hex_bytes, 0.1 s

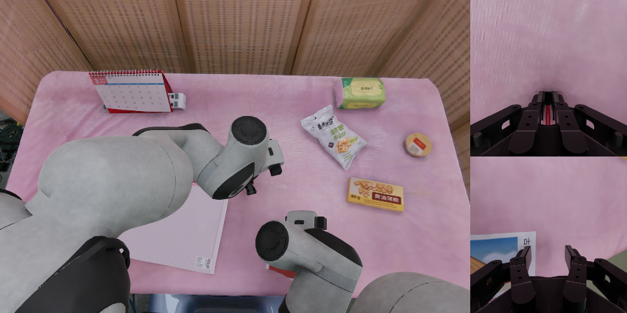R 232 805 35, 51 86 -5, 85 -51 -10, 45. L 34 829 254, 2 100 0, 24 -1 -97, 10. Camera 850, 0 93 37, 100 0 0

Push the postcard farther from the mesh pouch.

81E7E68318028018077878018017D1800800800FFF
